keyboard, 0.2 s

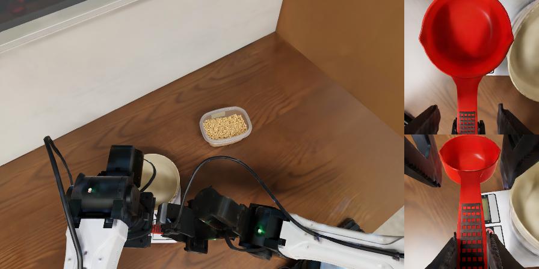R -77 628 95, -81 58 1, 4 4 100, 20. L -128 595 98, 3 100 1, 3 -1 100, 44. Camera 792, 0 88 48, 100 0 0

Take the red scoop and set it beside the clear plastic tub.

R> s1 x20 L> a2 r3 w1
